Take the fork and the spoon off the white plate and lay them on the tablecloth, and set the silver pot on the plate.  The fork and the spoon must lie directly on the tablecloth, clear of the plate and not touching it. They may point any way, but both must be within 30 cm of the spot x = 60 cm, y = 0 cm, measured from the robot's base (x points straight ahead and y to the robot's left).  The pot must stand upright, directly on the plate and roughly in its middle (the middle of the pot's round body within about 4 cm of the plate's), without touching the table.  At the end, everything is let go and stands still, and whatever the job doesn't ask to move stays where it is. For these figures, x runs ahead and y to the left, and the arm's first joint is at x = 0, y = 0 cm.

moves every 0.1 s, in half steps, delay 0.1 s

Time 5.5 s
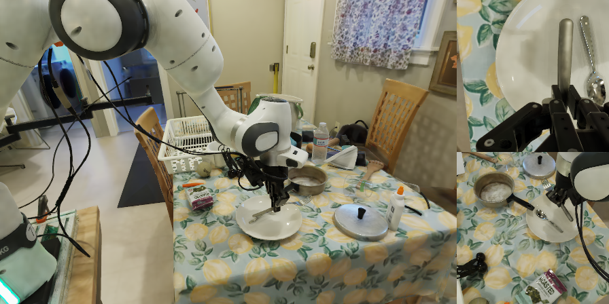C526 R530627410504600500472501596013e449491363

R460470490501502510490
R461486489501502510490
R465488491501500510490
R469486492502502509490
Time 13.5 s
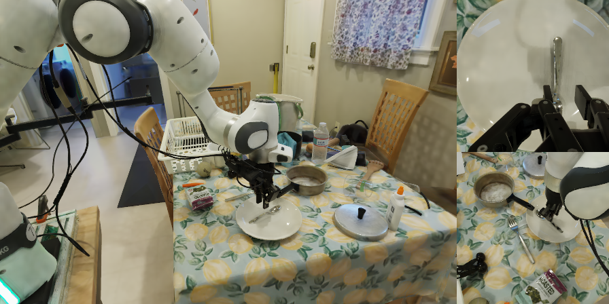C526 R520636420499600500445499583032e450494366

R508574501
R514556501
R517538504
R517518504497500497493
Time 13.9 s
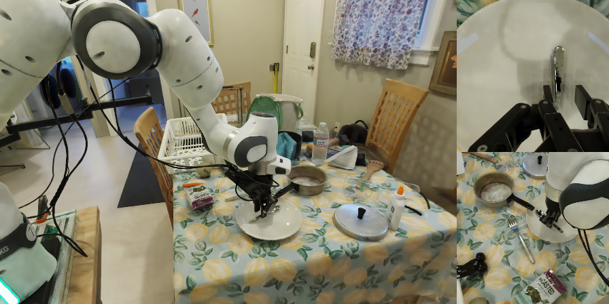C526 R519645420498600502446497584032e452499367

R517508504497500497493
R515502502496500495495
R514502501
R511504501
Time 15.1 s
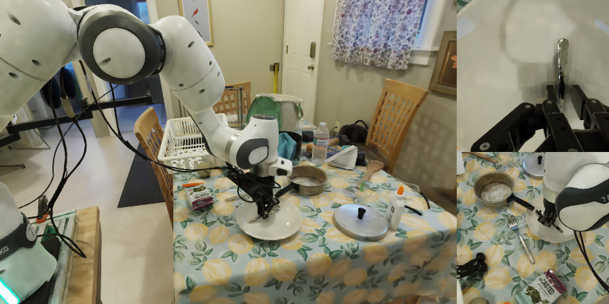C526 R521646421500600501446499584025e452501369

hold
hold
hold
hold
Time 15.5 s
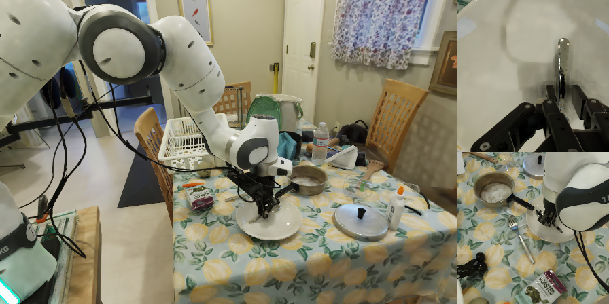C526 R521646421500600500446500584025e452501369

hold
hold
R499500498501500502494
R499500498501500502494
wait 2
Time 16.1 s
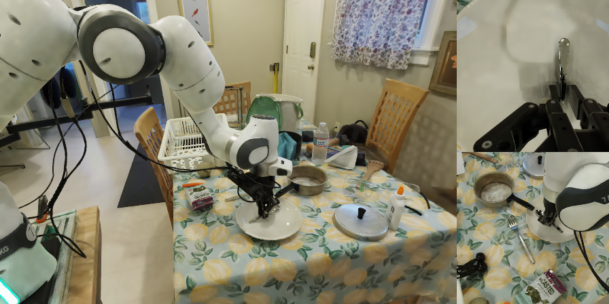C526 R521646421500600500446500584019e452501369

hold
hold
R497500503
R497498503
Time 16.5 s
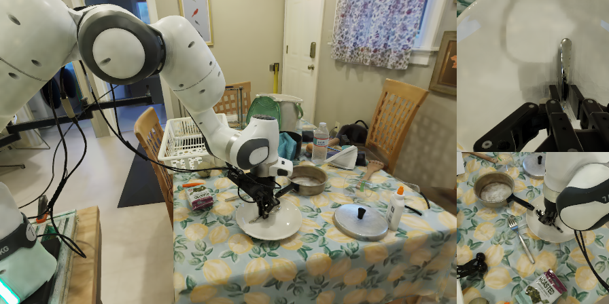C526 R522646420500600500446500584019e452501368

R497498503
hold
hold
hold
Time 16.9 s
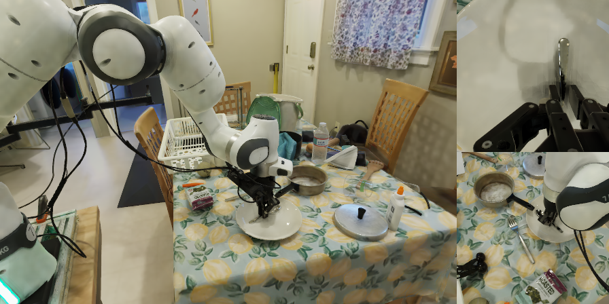C526 R521646421499600501446499584019e452501368

hold
hold
hold
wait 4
R500500500500500500481
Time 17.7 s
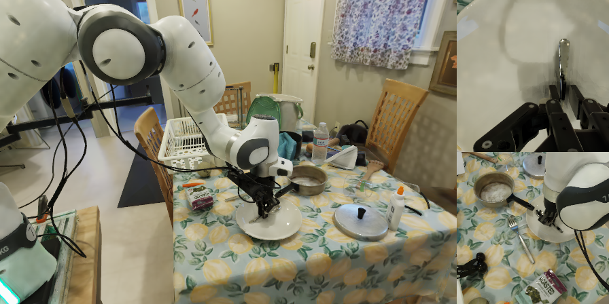C526 R521646421499600501446499584019e452501368

R500500500500500500481
R500500500500500500484
R500500500500500500493
R500500500500500500493
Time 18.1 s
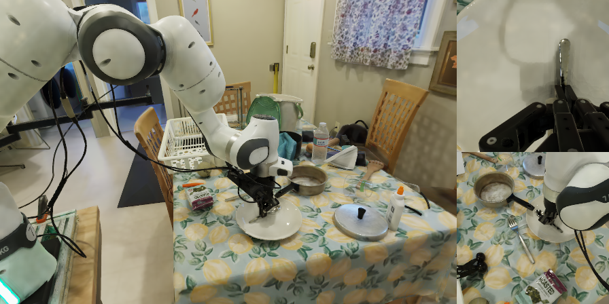C526 R521645421499600501446499584006e452501368

R500500500500500500493
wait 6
R499488498
R499478498
R497452500
R496428498
R495402497
R489384494
R484392490
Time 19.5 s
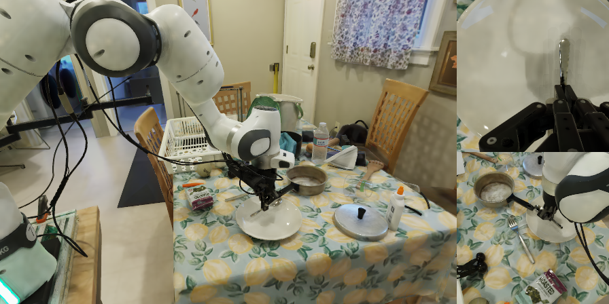C526 R523636422500600501446499584006e450496367

R482406489
R480440489
R480468489
R481488490
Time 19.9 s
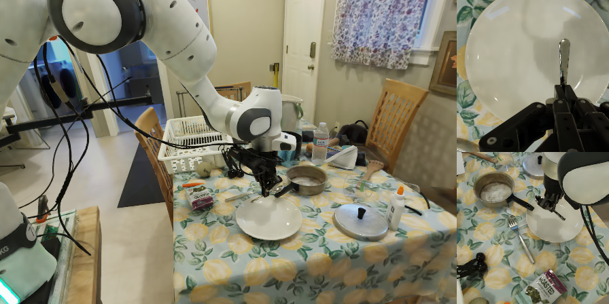C526 R523625422500600501446499584006e447489365

R484496490
R489496494
R496492498
R501492502
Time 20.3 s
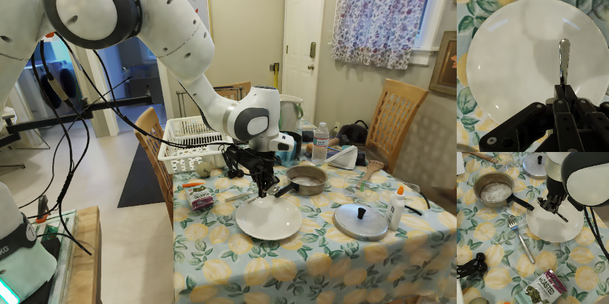C526 R521625420498600500446499584006e446487365

R503494503
R503498503
R503502503
R504504502
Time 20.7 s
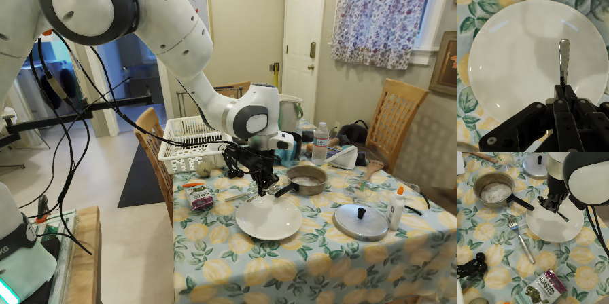C526 R520623420499600500446499584006e445486364

R504504502
R504504502
R504504502
R504504502
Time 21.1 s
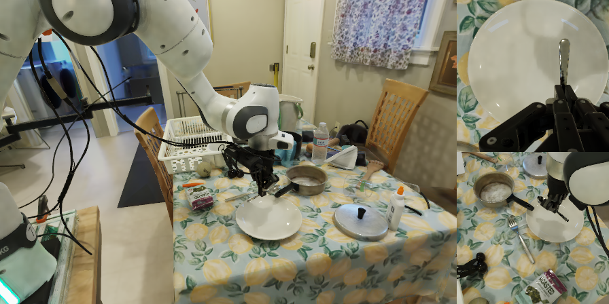C526 R521623420499600501446499584006e445486364

R503504500
R501504502
R501504502
R491504524
R480504544
R459502584
R442502617
R434502640497506500494
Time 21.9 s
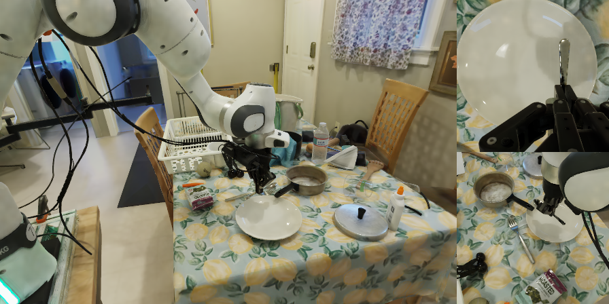C526 R516623428499600501444498583006e444487368

R433502651497508500494
R437502650497508500494
R441504642497508500494
R455524613496508501494
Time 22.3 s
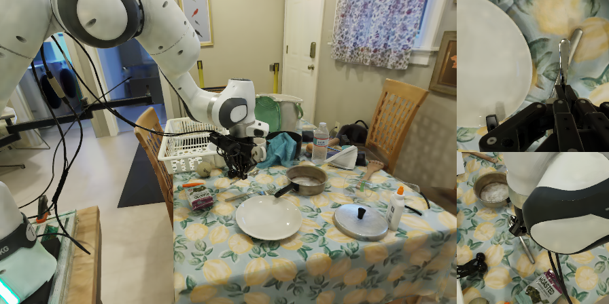C526 R505623449500600503444497583006e441488376

R467542590494508502494
R488568553493508501494
R502590527493508501494
R514598509492506499494
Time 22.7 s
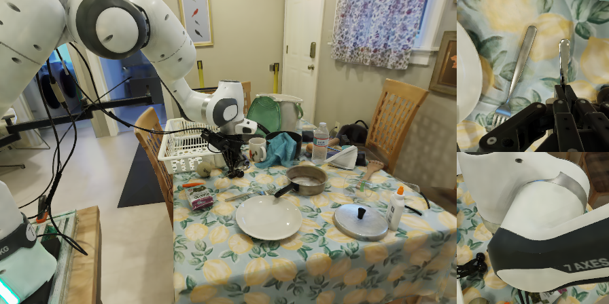C526 R497630462498600503445497584006e440495384

R519600507495506497494
R522582510496504495494
R519566513496504495494
R519542513496502495494
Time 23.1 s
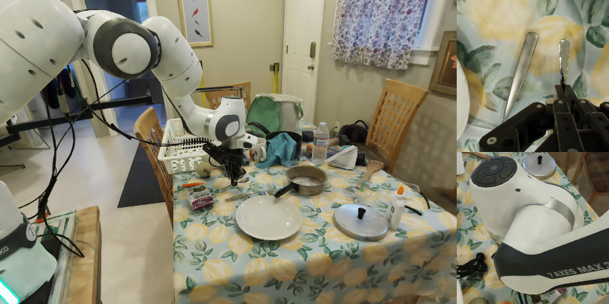C526 R497641461497600502446496584006e442502387

R519526513496502493494
R518512511496502493494
R516506510496502493494
R515506508495502494494
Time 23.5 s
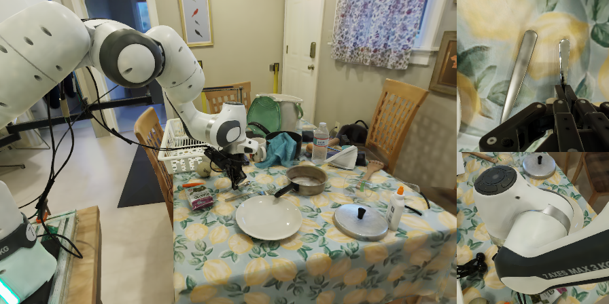C526 R497645462497600503447496585006e443506388

R515506505495502494494
R514506504495502494494
R511506504495502494494
R507506502495502497525
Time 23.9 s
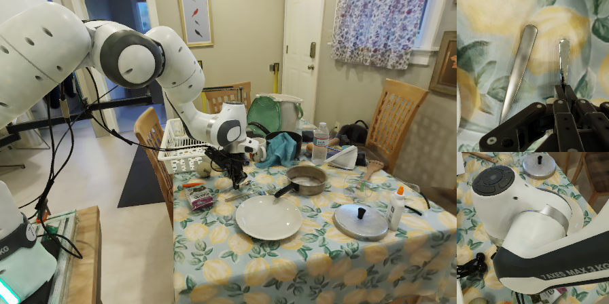C526 R499645463499600502447498585006e443507389

R503504500496500498525
R500500497497500500524
R500498494498500501514
R499498493498500501505
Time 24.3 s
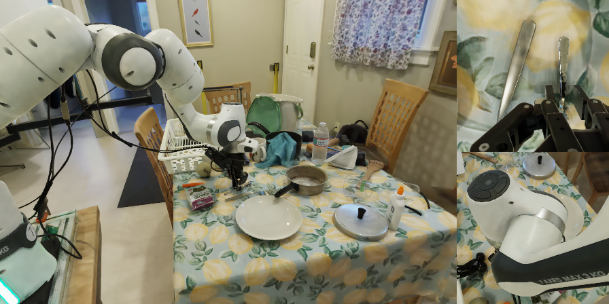C526 R499646464500600501447499585029e442508390

R498498494
R497498497
R497498497
R499496498
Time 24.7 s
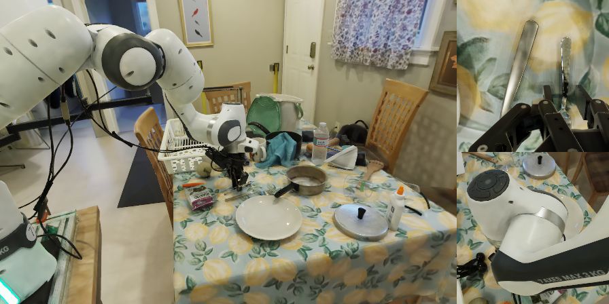C526 R500646463500600500448500585031e442507389

R499496498
R499496498
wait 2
R499496498
R497496500
R497496500
R497498500
R497474500
R497450500502496499500
R510412502511484491500
R521384500517472483500
R554390504524462476500
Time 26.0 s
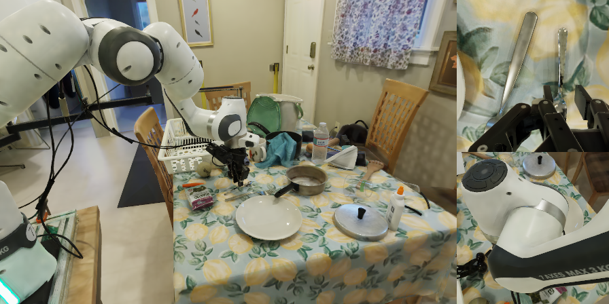C526 R502637465503600504443499582031e442503387

R581408504526456472500
R610450508526456472505
R629486517527456474505
R645510530529456472505
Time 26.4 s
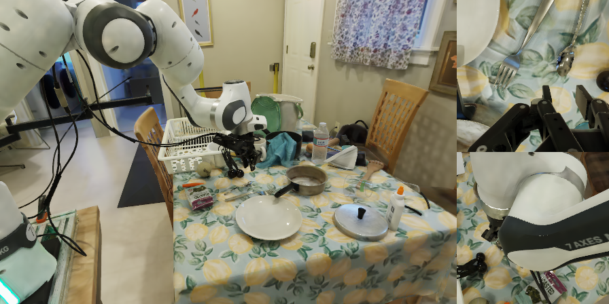C526 R517623466515597517427499568036e444499380

R660524544530458474500
R666532554530460474500
R669536557532462472500
R647534553529468475500
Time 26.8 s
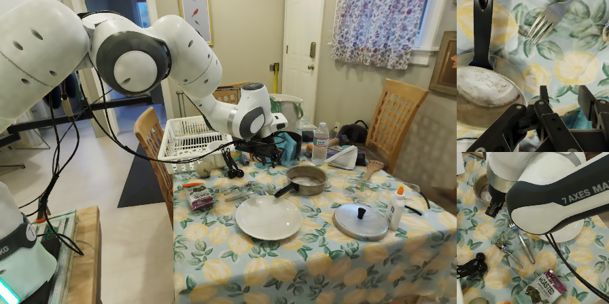C526 R536623468519593530415500553039e451508376

R622532545524476479500
R581530535517486486500
R549526526511492491500
R526520520506496495500
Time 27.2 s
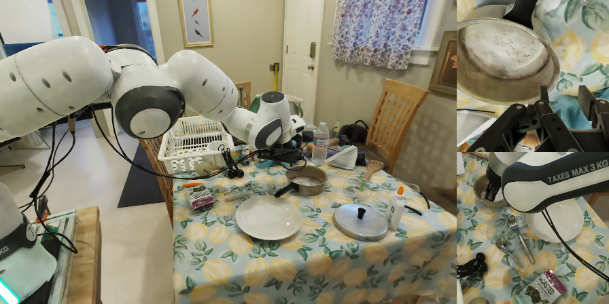C526 R552625473523588542410503543039e456524374

R514516517
R509514513
R506514510
R505514509
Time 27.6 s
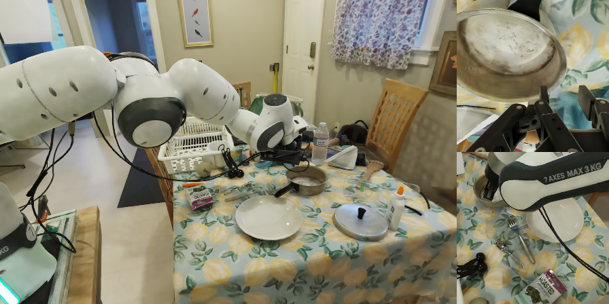C526 R553626474523587543409503542039e456528375

R504512505
R503506503
hold
R503496500
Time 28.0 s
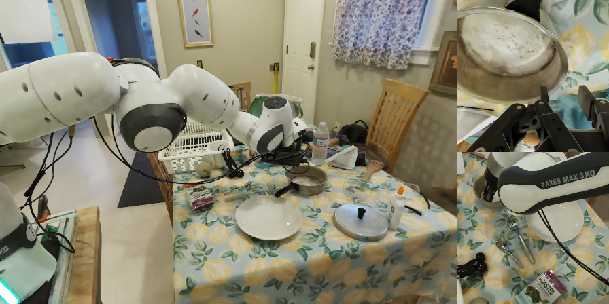C526 R554628475524587544409504542039e455531375

R502496499
hold
hold
hold
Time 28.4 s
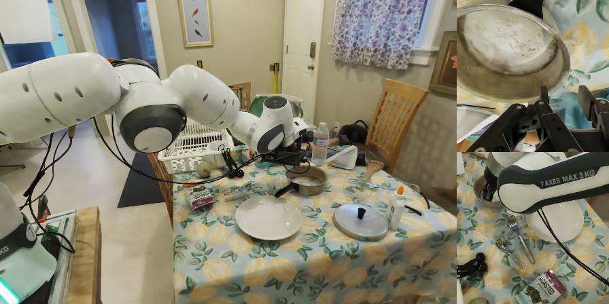C526 R554627475524587544409504542039e455531376

hold
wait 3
R497526500
R497552503
R498566504
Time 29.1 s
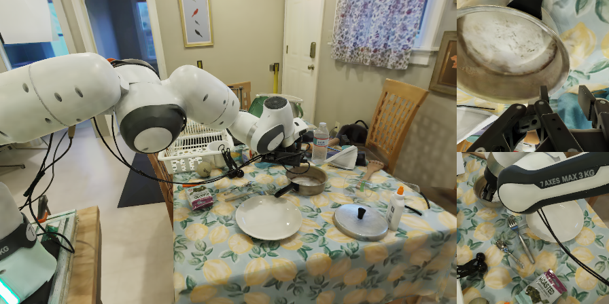C526 R554628475524587544409503542039e455532376

R504570505
R510550505
R514532504
R517512504502502496490
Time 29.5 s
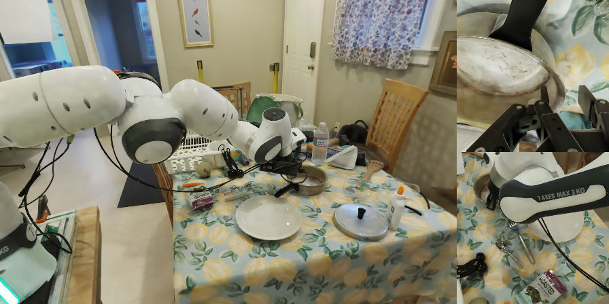C526 R552639475522587543409503541039e454539377

R517502504502502496490
R514498504500502497488
R510498502500502497495
R508500501500502497490
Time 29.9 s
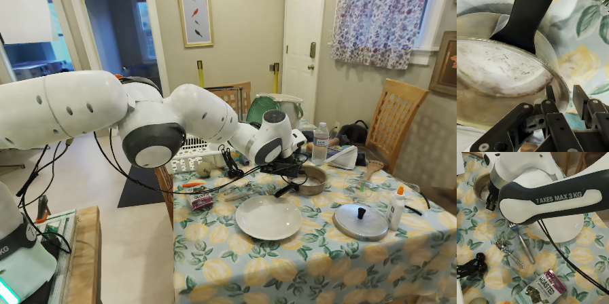C526 R553638475523587544409503542023e453541378

R507502499499502498494
R507502499499502498478
R506502500500502500483
R503502500500502500486
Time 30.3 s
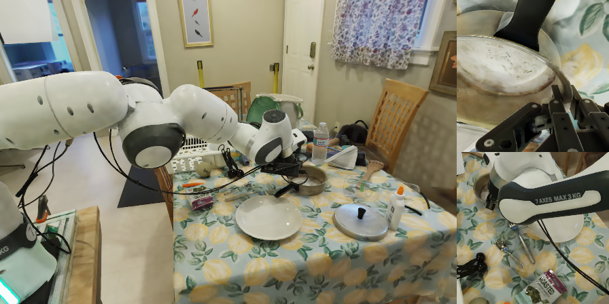C526 R554638475524587543409504542009e453541378

R500502500500500500495
R499488498500500500495
R499474498500500500495
R499438498
R497404500
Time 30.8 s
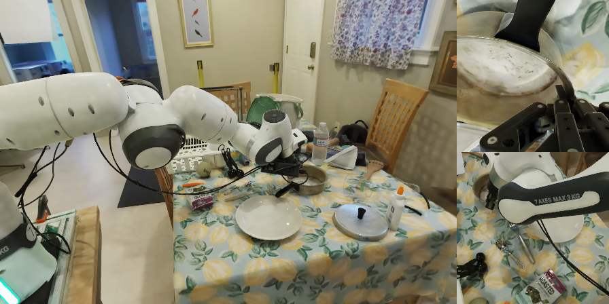C526 R554638476525587544409505542005e453541379

R496388498
R491384492
R484416485e510394481
R480450480497500505495e507416481
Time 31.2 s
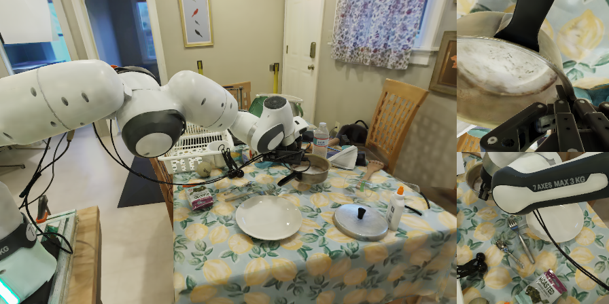C526 R557625478527585545410506542005e454534378

R477476477497498505495
R480488480495498504495
R481490482
R484486485
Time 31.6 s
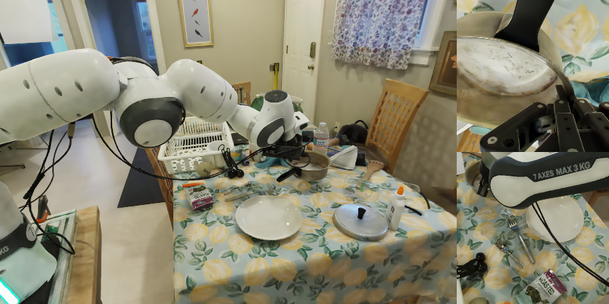C526 R556623477525586544410504543005e454529378

R484484488
R481492493
R473508500
R470522502
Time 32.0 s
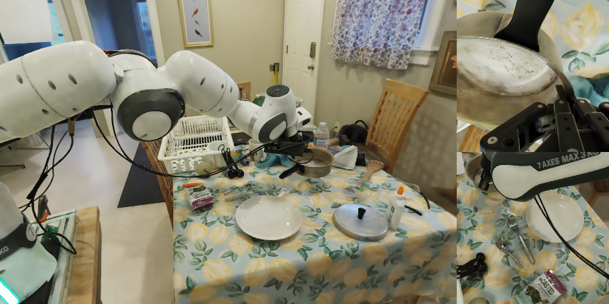C526 R557618475526586544410505543005e455525376

R474526507
R486520505
R500506506
R507498505
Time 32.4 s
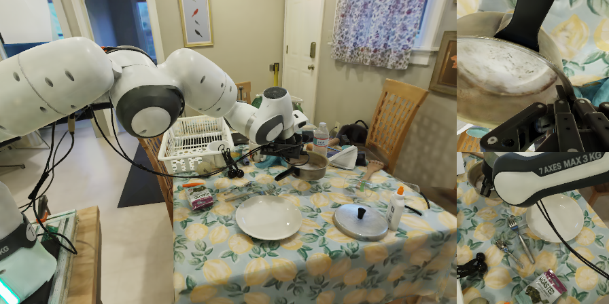C526 R553621475523587543409504542005e455524376

R510496505
R508496503
R507498502
R507498502
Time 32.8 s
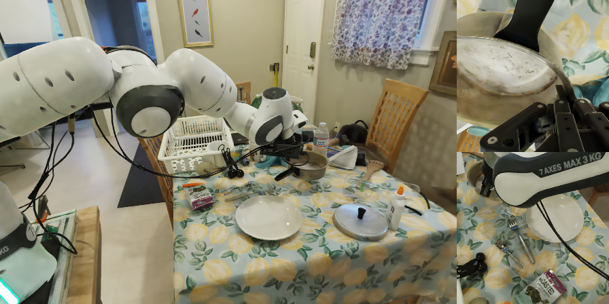C526 R553621475524587543409504542005e455524376

R507500502
R505500503
R504502502
R503504503
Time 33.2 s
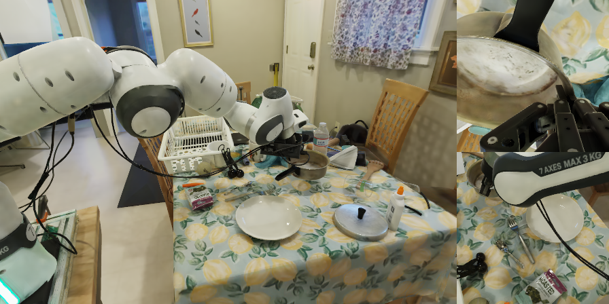C526 R554620475524587544410504542005e455524376

R501504502
R500506503
R500506503
R500504503
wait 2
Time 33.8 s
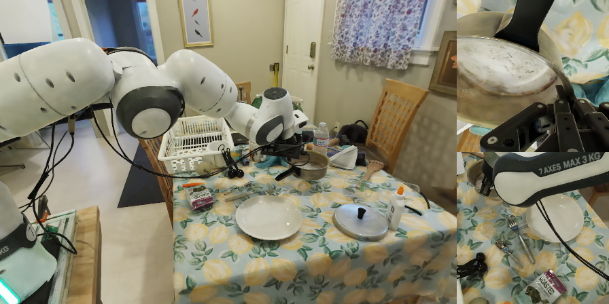C526 R554621475524587544410504543005e455524376

hold
hold
hold
hold
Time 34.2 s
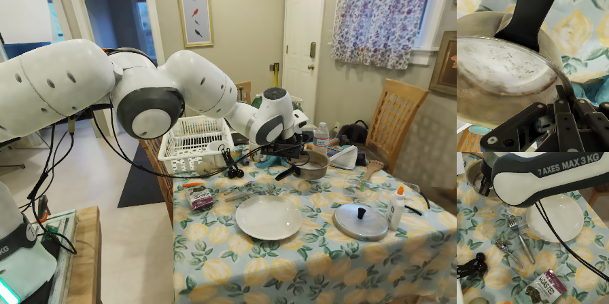C526 R554621476525587544410504543005e455525376

hold
R483502480
R467500462
R437500428
R409496396
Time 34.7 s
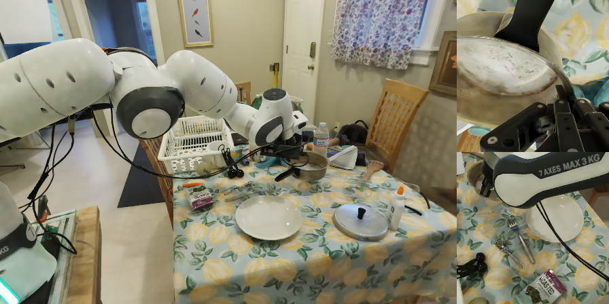C526 R553622475524586544410504543005e455523375

R383490366
R364484348
R350482337
R334484334494496502495
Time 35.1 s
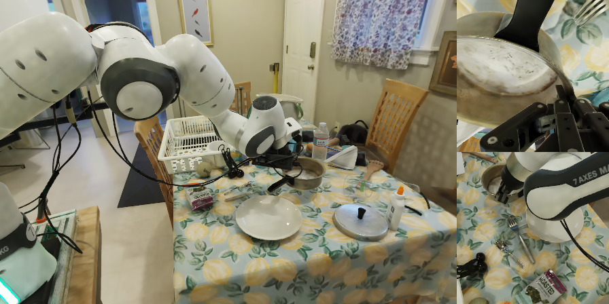C526 R543623459526586545410504543005e456509365

R330482335494498502495
R334476340
R346476353
R357476367
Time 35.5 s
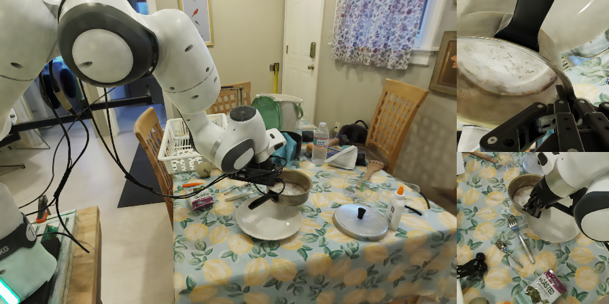C526 R527625441524587544410504543005e453496356

R385494399
R410514427
R436528457
R456534480
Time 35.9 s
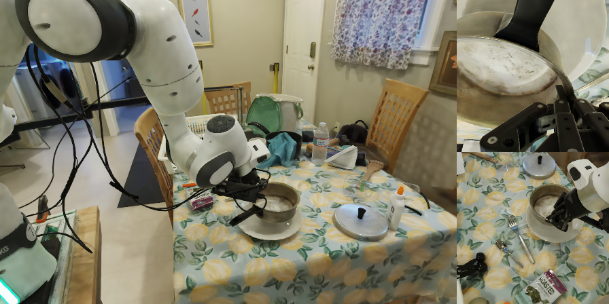C526 R513629426523588542410503544005e451489351

R470532497505496496495
R477528504505496496495
R484526506506496495495
R490522506505496493495
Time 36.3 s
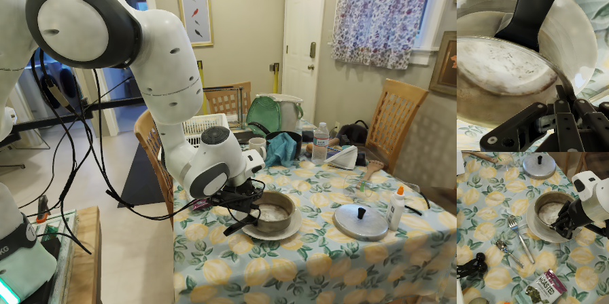C526 R510635424523588541410502544005e452492352

R495512507505494493495
R495504507503494495495
R494498505503494495495
R493496504503494495495
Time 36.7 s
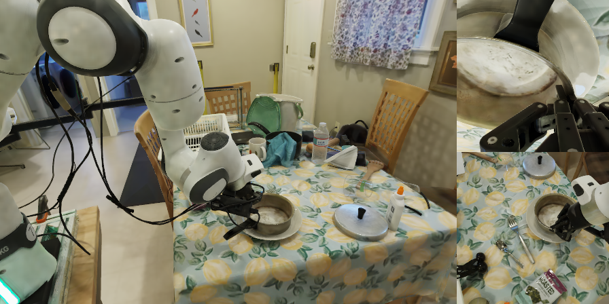C526 R510637424523588542410503544005e453494353

R491496505503494495495
R490496504503494495495
R490496504503496497495
R491496502
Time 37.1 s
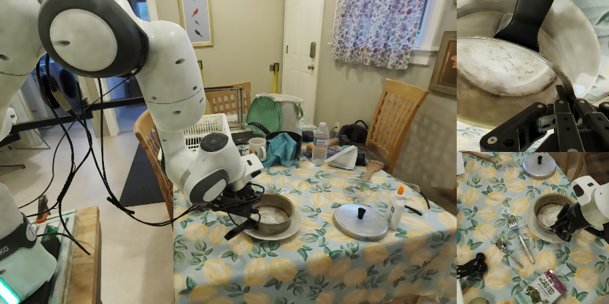C526 R510637425524587543410504543005e453495353

R493494501
R493494498
R495494497
R495496497
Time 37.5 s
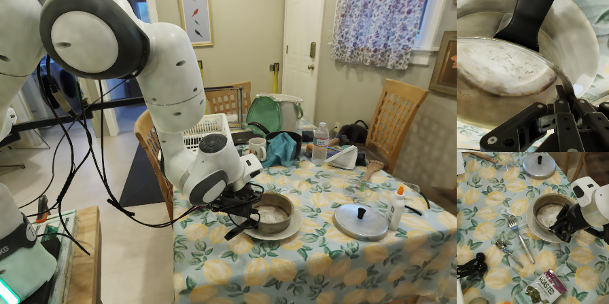C526 R510637425524587544409504542005e453495353

R496496495
R497494497
R497494497
R499494498
R499494498
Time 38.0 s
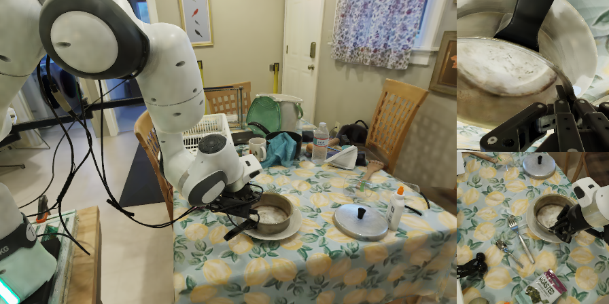C526 R510637425524587544409504542005e453495353

R499494498
R500496500
hold
hold
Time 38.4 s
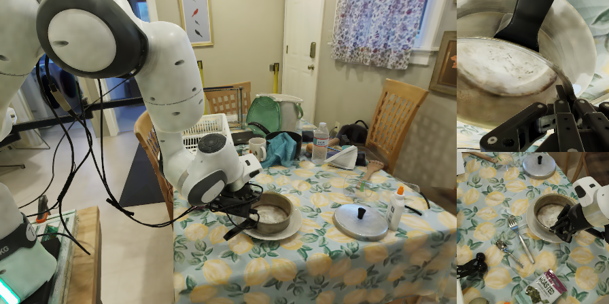C526 R510636425524586544409504542005e453494352

hold
hold
hold
R499502498500500500531
R499502498500500500531
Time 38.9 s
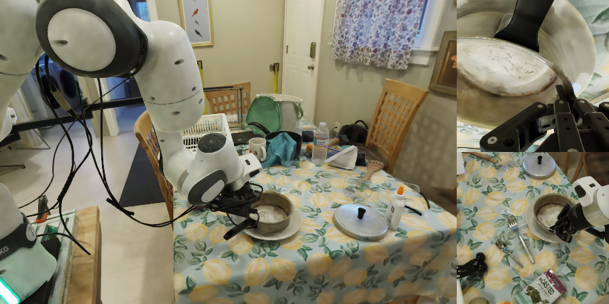C526 R510636425524586544409504542007e453494352

R499502498500500500528
R499504498498500501518
R496490498498500501508
R496474498
